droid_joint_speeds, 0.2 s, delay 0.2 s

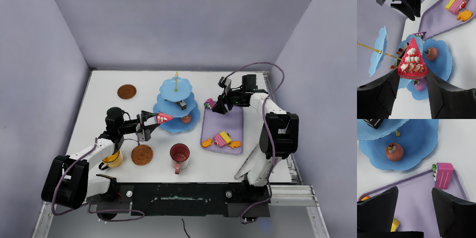R joints 0 105 76 -29 -52 -41, 411 -187 118, 32 79 -53, 87 -47 -17, 59. L joints -13 71 26 33 61 61, 287 101 179, 26 -96 -10, -63 -9 -77, 46. Camera -165 19 933, 52 -1 -86, 0 -100 2

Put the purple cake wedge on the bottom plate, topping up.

[0.01, 0.03, -0.08, 0.20, 0.02, 0.02, 0.35, 0.02, 0.18, -0.10, 0.24, -0.76, -1.12, 1.00]
